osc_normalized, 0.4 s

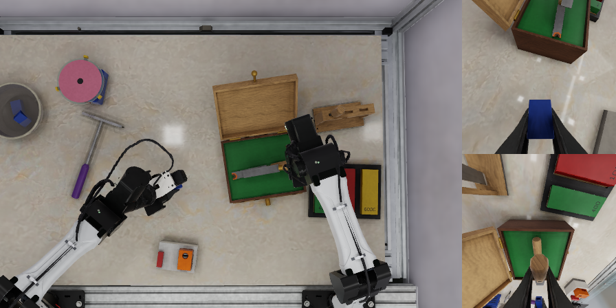R 379 -265 142, 0 4 -100, -98 -18 0, 20. L 324 50 81, 21 -62 -75, -90 -42 10, 28. Camera 355 -94 1230, 5 -1 -100, 0 -100 1

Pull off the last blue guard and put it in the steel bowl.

[0.106, -0.270, 0.210, 0.136, -0.352, 0.247, 1.00, 0.145, 0.329, 0.046, 0.063, 0.035, 0.237, 1.00]
